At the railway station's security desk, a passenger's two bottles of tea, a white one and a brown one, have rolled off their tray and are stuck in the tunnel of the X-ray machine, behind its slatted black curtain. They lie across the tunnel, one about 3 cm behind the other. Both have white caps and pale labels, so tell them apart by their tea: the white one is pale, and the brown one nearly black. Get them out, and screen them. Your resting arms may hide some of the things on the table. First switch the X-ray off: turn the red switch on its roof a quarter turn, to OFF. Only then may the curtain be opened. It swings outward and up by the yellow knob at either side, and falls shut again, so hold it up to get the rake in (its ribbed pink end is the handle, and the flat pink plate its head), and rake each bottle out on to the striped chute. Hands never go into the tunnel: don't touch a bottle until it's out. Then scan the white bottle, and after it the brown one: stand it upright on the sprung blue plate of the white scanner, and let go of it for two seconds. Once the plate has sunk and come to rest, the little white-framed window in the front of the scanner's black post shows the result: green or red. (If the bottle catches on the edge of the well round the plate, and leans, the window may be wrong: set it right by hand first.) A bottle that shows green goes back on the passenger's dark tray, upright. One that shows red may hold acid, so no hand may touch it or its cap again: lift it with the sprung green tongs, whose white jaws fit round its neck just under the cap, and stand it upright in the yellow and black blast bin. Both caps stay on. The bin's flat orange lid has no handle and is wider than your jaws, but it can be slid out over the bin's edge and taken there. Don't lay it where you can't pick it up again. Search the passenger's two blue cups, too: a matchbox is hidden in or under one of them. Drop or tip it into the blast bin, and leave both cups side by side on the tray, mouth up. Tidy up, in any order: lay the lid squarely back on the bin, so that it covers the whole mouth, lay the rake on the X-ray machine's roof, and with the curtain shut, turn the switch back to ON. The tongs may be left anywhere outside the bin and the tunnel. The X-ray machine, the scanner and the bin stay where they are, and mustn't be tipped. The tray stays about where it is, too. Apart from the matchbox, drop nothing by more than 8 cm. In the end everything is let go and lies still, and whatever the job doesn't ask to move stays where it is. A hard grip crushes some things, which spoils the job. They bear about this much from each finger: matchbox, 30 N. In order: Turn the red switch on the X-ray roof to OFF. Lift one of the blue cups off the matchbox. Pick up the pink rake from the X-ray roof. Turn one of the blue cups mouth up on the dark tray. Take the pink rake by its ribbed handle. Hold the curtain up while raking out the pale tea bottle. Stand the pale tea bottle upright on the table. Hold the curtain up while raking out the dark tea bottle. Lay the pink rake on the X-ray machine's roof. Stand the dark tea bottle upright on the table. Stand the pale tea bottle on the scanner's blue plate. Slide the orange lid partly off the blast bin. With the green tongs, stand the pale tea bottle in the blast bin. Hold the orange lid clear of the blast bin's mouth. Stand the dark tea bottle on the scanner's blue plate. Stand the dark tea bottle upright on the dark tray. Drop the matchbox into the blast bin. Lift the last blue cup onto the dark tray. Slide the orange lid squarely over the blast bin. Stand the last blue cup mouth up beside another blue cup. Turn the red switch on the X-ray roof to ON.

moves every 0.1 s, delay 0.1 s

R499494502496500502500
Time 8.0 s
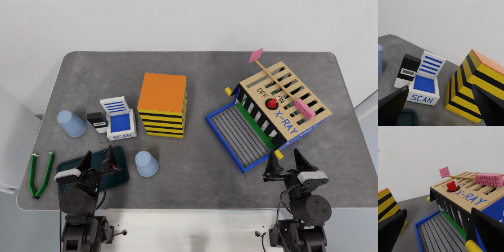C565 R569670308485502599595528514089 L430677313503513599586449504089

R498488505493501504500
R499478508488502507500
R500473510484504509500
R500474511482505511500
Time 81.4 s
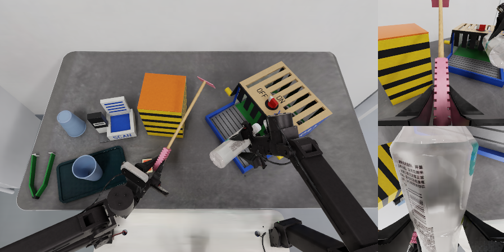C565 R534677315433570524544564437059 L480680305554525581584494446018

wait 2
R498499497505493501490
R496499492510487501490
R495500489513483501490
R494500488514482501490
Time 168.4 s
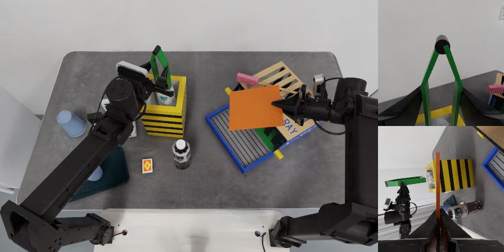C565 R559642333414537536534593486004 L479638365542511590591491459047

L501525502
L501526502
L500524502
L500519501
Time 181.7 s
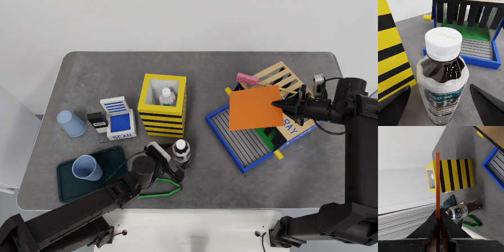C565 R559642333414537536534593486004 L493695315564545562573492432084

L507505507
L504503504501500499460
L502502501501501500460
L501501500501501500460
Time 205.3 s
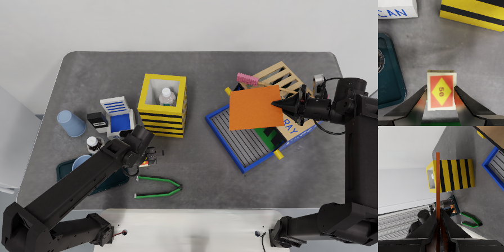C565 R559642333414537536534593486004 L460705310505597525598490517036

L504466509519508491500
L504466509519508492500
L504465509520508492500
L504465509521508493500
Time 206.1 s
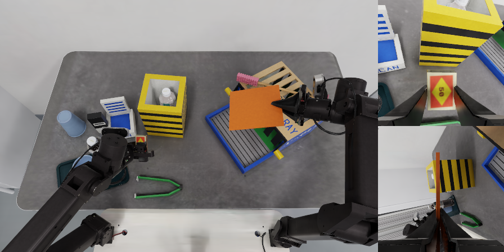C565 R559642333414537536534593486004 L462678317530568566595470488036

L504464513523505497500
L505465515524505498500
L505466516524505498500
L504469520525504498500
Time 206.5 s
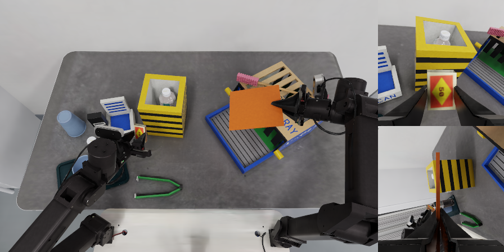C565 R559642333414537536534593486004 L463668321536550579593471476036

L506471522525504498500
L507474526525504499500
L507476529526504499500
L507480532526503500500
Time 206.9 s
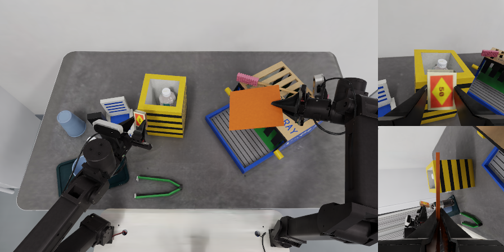C565 R559642333414537536534593486004 L464659332539523589592479466036

L508480534526502500500
L511483535521502500500
L512485535517501500500
L510488525513501500500
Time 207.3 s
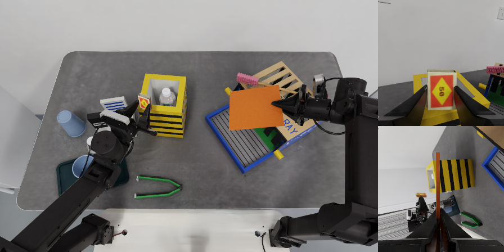C565 R559642333414537536534593486004 L467657347540502592591488461036

L510494522509501500500
L511501524505501500500
L509510517503502500500
L504514507503502500500
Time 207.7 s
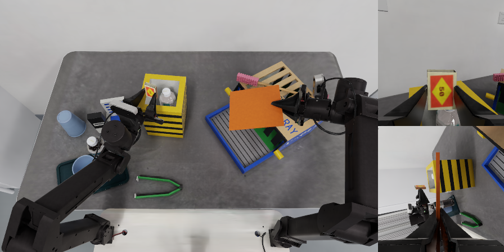C565 R559642333414537536534593486004 L470657356539495592591491460036

L502512500503501500500
L501510499
L501504499
hold
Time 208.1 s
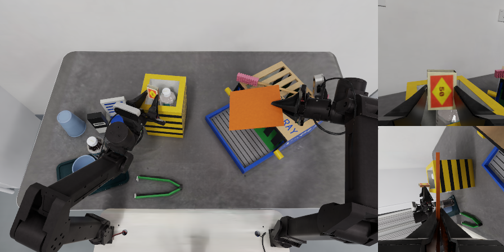C565 R559642333414537536534593486004 L471662358540495592591491460036

L501499499501501501520
L501500499501501501520
L501500499501501501511
hold
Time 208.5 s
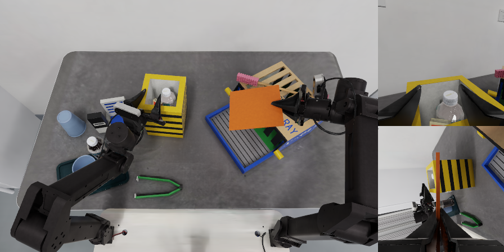C565 R559642333414537536534593486004 L471662358540494592591492460054

hold
hold
L498494494499500500500
L496488489498499500500
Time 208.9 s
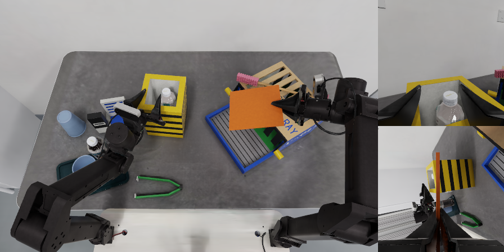C565 R559642333414537536534593486004 L471662357540494591591492459055

L484480481495497501500
L475478476493496501500
L466486480492495501500
L464497487491496501500
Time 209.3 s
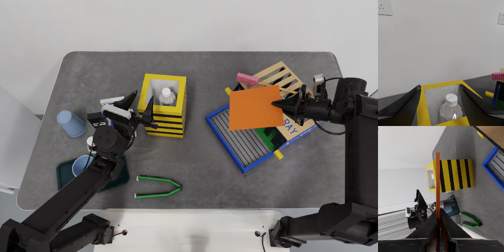C565 R559642333414537536534593486004 L467654351539496592592492461055

L464501489492497501500
L478500492495499501500
L478498492496499500500
L471497491495498500500
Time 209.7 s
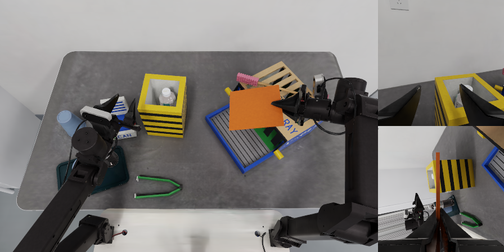C565 R559642333414537536534593486004 L452653346533505594594491468055

L464494489495497500500
L476496491496499500500
L478498491495499500500
L472496490495498501500
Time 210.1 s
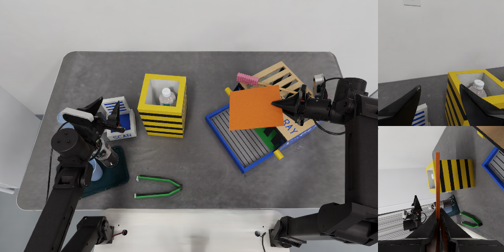C565 R559642333414537536534593486004 L440652343529511595595490472055

L465494488495497501500
L477496491497499501500
L478498491496500501500
L471497490496499501500
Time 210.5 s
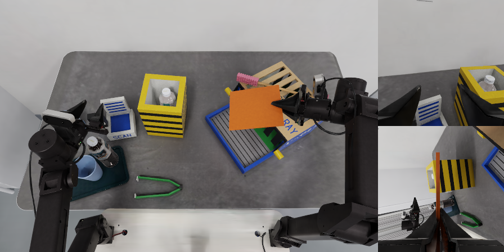C565 R559642333414537536534593486004 L429651340525516596597489477055

L465496489495498501500
L480499492496499501500
L481503494496499501500
L473506494495498501500
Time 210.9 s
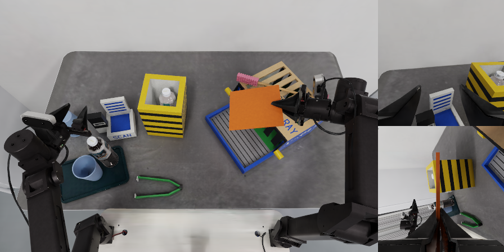C565 R559642333414537536534593486004 L417651336521522595597489481055

L469506494495497501500
L473512496495498502506
L473517498495498502506
L476517499496498502500
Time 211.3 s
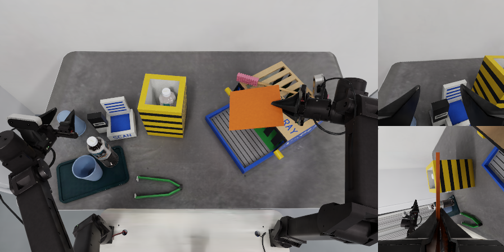C565 R559642333414537536534593486004 L405656335517528594598489486058

L479519501496498502508
L481523503496498502507
L480527504495497501500
L481529505496497502508
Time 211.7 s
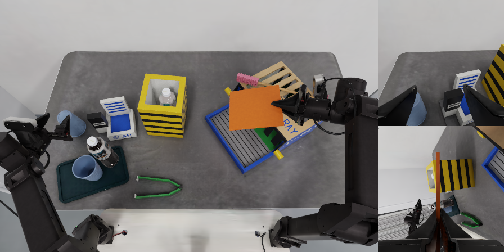C565 R559642333414537536534593486004 L398663335514534593599489490067

L481530507496497502508
L482532508496497502500
L487521506497497502500
L487521505498497503507
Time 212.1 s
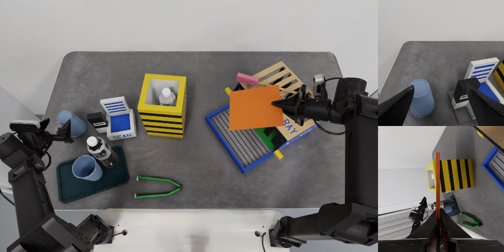C565 R559642333414537536534593486004 L390677337510541591599488495074

L484525507497497503507
L483532507496496502500
L487522506497497502500
L489517505498498502506
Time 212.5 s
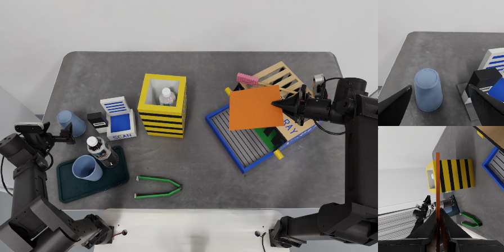C565 R559642333414537536534593486004 L385688339505546589599490499080

L489515505498498502506
L490515505
L492512504499499501500
L493510504499499501500
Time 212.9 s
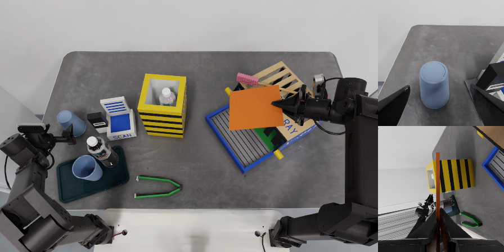C565 R559642333414537536534593486004 L382694340503548588600491501085

L495505502
L496504502
L496504502500499501500
L496505502
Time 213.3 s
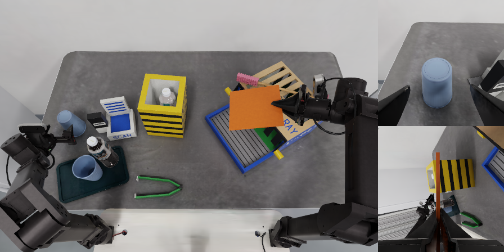C565 R559642333414537536534593486004 L380697341502549587600491502085

L496506502499499501500
L496506502
L497505502
L498501501
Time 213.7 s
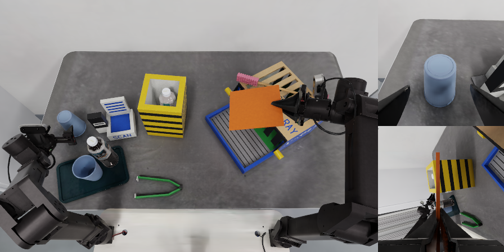C565 R559642333414537536534593486004 L379700342501550586600492503085

L498499501
hold
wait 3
L499505507
L500512514
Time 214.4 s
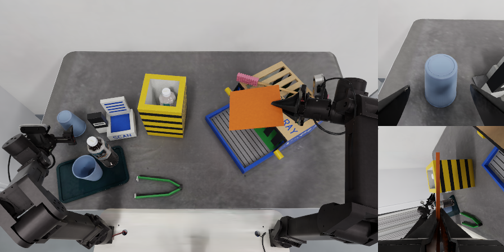C565 R559642333414537536534593486004 L378700342501550586600492503085

L501517519
L500517520
L499514518
L500512515
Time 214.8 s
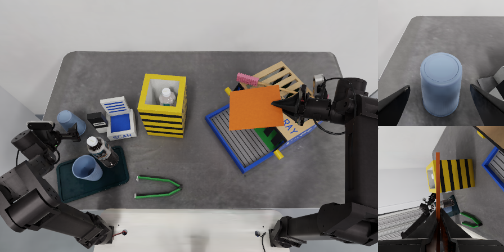C565 R559642333414537536534593486004 L379707348501551586600493503085

L500508512
L500507509
L500503506500499500476
L500501503500499500476
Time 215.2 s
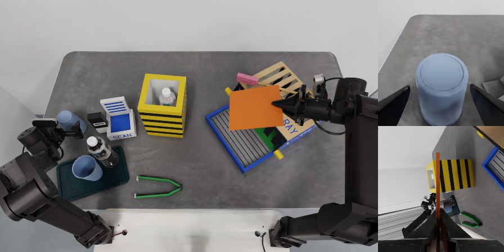C565 R559642333414537536534593486004 L379710352501551586600493503081

L500500501500499499486
L500500500500499499495
L501501500500500499495
L501501500500500499495
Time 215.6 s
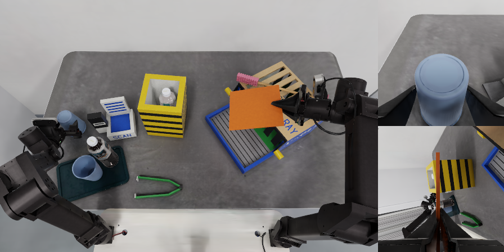C565 R559642333414537536534593486004 L378711353500551586600493504067

L501492500500500499505
L501483500
L501471500
L501463500
L501466499
